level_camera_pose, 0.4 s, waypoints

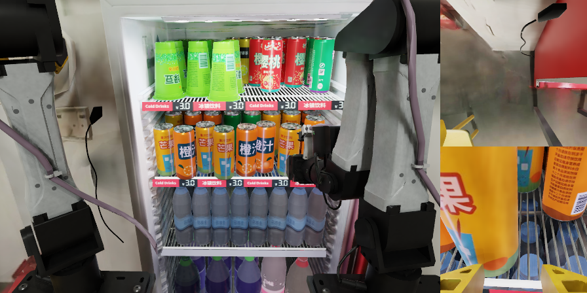R 206 321 652, -3 32 95, 100 2 3, 36. L -383 62 592, -2 87 48, 100 3 0, 94. Camera 371, -1 38 93, 100 1 0
R551580413497532595600502503036 L404516398498587548600503500094

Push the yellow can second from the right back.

R547582410497534594600502502035
